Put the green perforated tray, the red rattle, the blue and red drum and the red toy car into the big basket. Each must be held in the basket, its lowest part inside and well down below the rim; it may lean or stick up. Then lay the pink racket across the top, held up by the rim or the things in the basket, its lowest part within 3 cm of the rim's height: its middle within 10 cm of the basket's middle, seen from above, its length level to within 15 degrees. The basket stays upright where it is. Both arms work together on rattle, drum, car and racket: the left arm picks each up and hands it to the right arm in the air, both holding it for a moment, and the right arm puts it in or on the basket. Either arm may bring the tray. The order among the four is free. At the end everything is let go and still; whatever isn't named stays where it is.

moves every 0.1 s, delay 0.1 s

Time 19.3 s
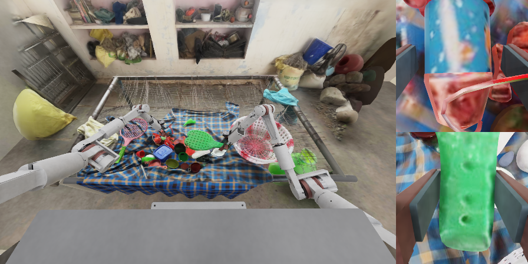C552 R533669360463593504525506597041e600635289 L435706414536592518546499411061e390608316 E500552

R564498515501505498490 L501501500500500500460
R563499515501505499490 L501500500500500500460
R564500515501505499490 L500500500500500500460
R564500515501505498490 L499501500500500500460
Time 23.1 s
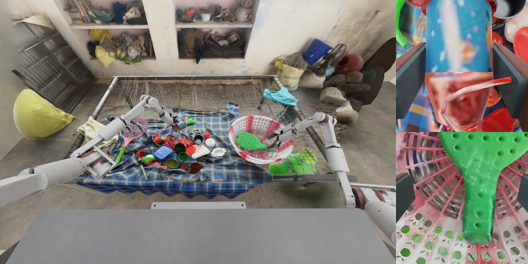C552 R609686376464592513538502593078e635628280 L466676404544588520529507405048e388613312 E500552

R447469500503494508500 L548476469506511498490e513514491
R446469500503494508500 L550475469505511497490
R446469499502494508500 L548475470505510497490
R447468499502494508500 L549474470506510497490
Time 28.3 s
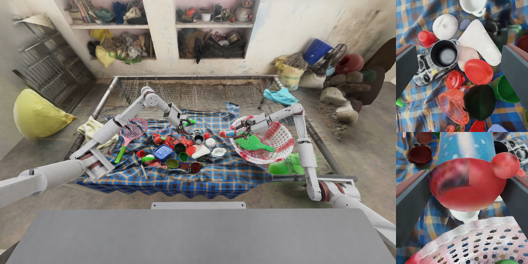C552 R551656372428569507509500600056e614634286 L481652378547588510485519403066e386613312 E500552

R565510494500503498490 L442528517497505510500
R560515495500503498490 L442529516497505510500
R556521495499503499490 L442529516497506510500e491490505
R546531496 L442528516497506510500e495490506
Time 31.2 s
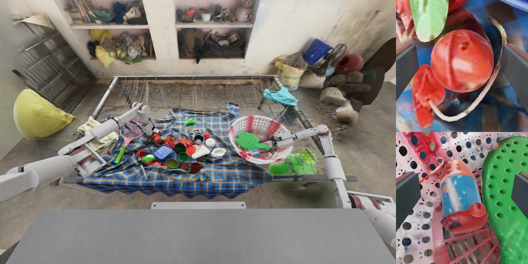C552 R593684368431572510515501599071e632632275 L423703394515599500464505407061e379608314 E500552

R456467505501496500500 L500501499500500500460
R460471504501497500500 L500501500500500500460
R472480503 L500500500500500500460
R482487502500498500500 L500500500500500500460
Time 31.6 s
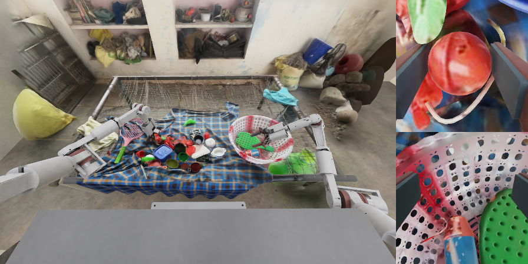C552 R576670370430571507511500599071e627633279 L423703394515599501464506407049e378609313 E500552

R492495500
R497498501
hold
hold
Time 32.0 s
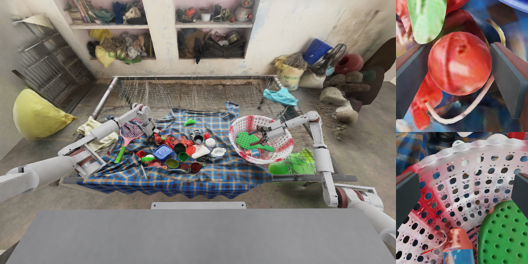C552 R573668370430571506509501600071e625633281 L423703394515599501464506407049e378608313 E500552

R494498500500500501508 L500495500
R488495501500500501508 L500490500
R476489502500499501506 L502480500
R467484503500498502500 L503472499500499499490
R457479504501498503500 L513467498499498498490
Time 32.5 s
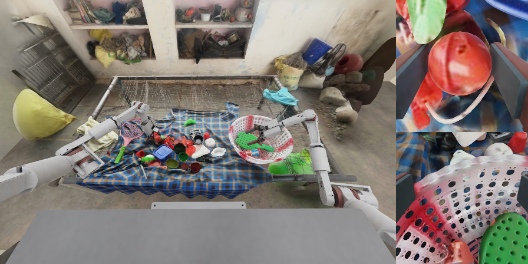C552 R566665370429570505509501600078e621633283 L423697393515599500464505407049e377608313 E500552

R451476504501498503500 L523467496499498497490
R448475503501498502500 L538470494499497494490
R448474504501498502500 L548474491498496493490
R448474504500497503500 L554476489498495492490
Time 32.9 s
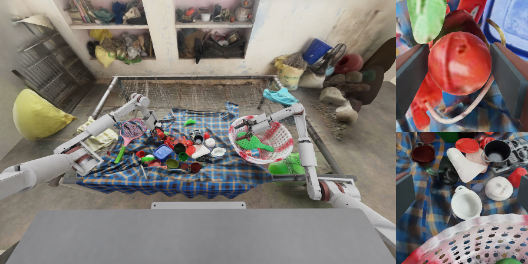C552 R546655372427568504506501600078e611633288 L435684391521598499469505405049e377606314 E500552

R448474504500498503500 L556477488498495491490
R454477504501498503500 L557478488497495491490
R460480503501498503500 L557478488497495492490e527510500
R473486502 L557477488498495492490e528510499
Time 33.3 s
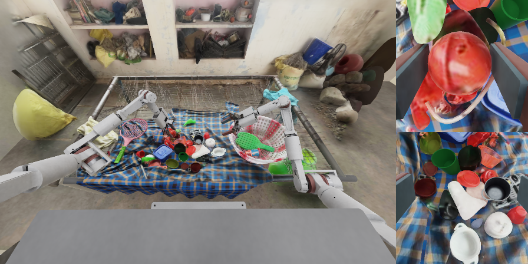C552 R526645373424565502503501600078e601631294 L458674386533595498478505403049e385608315 E500552

R482491501 L559477487497495491490
R491496501 L557478487497495492490
R497499501 L557477488498495492490
L557477487498495491490
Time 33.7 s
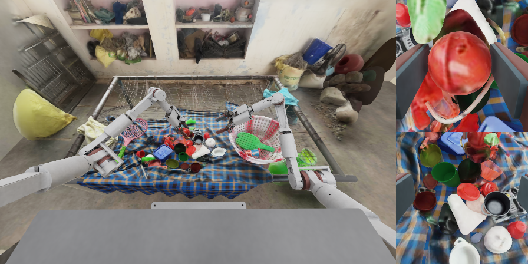C552 R520641373423564502503501600078e597630296 L482664381544590497487503401049e396611315 E500552

L557478487497495491490
L551480488497496493490
L544482490498496494490
L531488493499497495490
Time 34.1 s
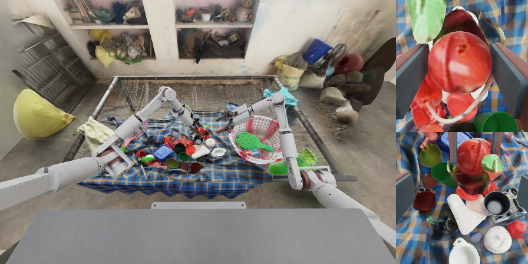C552 R520641374423564502503501600078e597630296 L504655377554584498495500400049e406612314 E500552

L520493495499499497490
L509497498
L503499499
hold
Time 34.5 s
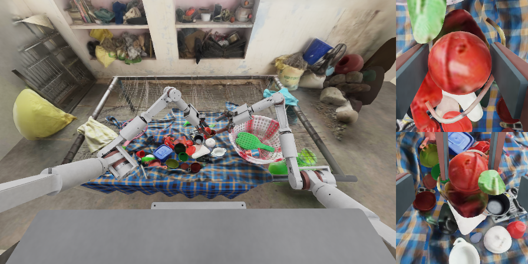C552 R520641374423564502503501600078e597630296 L511653375557582498497499400049e411613314 E500552

hold
R500506500
R501511501
R498520502500499500500
R496527503
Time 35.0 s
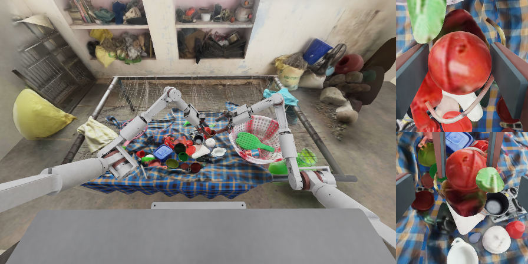C552 R519644375423564502503500600078e596631296 L511653375557582498497499400049e411613314 E500552

R490530502
R485530501
R483524498
R483518497
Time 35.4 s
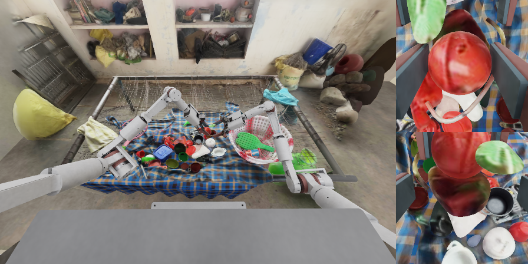C552 R515655376423564502502500600078e594632293 L511653375557582498497499400049e411613314 E500552

R487511498
R492507498
R497504499500499500460
R499502499500499500460
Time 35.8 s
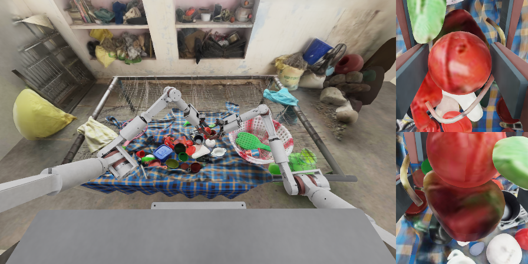C552 R510660375423564502502500600073e592633292 L511653375557582498497499400049e411613314 E500552

R500500500500500500460
R500501500500500500460
R500501500500500500460
R500500500500500500460
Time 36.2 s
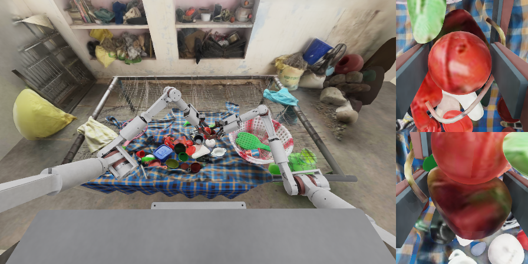C552 R510660374423564501501500600057e592633292 L511653375557582498497499400049e411613314 E500552

hold
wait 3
L500500500500500500520
L500500500500500500520
L498497500500500500518
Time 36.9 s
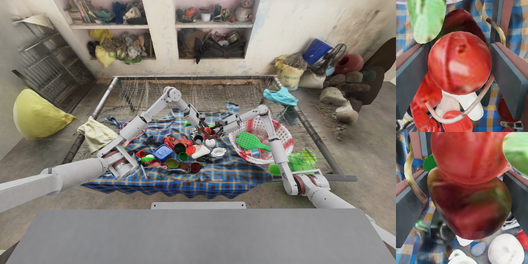C552 R510660374423564501501500600057e592633292 L511653375557582498497499400056e410613314 E500552

L495494501501500500505
L489487501e486494506
L484482501e483492508
R507501503500503500490 L471487504502505502489
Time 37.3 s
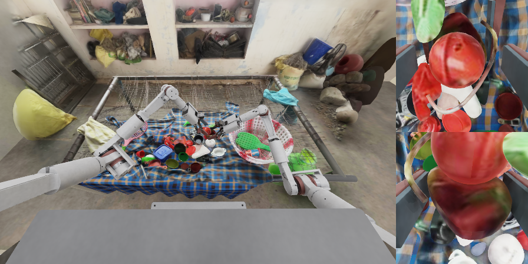C552 R510660374423564501501500600057e592634292 L508649375557582498497500400067e407612315 E500552

R515501505500505500490 L464493504504509504489
R530501510499510499490 L455508507506514506492
R543501515499515499490 L450522508508518508500
R555502519500519498490 L445532508509520509500
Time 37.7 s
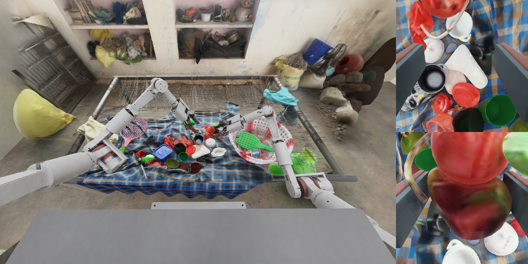C552 R518660378424564509512501599057e596635289 L492648376551586495480506402056e398608318 E500552

R562503521499522498490 L444537507509522510500
R565502522499523498490 L443539508509522511500
R565502522499523498490 L444539508509522510500
R565502521499522499490 L443539508509522510500
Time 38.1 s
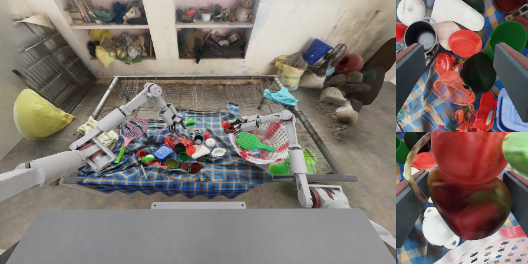C552 R543661387433567532544502590057e605638281 L469663379536593492447514416056e388605318 E500552

R565502521500522499490 L443539508509523510500
R561508519500520498490 L450535506508520509500e483505493
R555513516499518498490 L456530505507516508500e486507491
R546526511499515499490 L470521503504511505500
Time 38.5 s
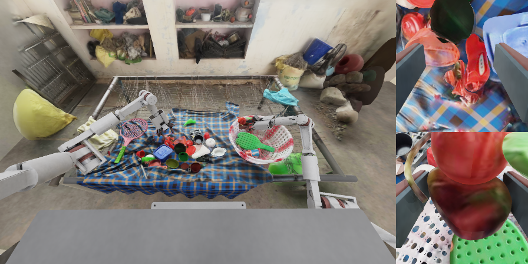C552 R569663396447568550569501572057e612640274 L447678383521598496422514439056e379605316 E500552

R538536507500511499490 L479514502503508504500
R529547501499508499490 L490507501502504502500
R524553498499506500490 L497502500
R518552497499504500490
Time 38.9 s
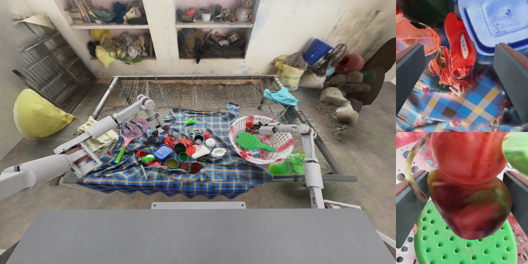C552 R585678400457569558580500560057e613642268 L440683383516599498416513447056e376606314 E500552

R515548497499503500490
R508538498 Le504504499
R504530499 Le505505498
R501519500
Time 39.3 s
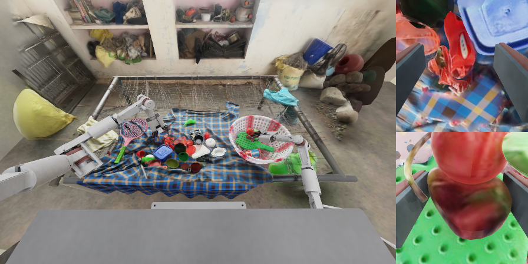C552 R590696399459570559582500557057e612643264 L440683383516599498416513447056e376607314 E500552

R501512499
R500505499
R500502500
hold
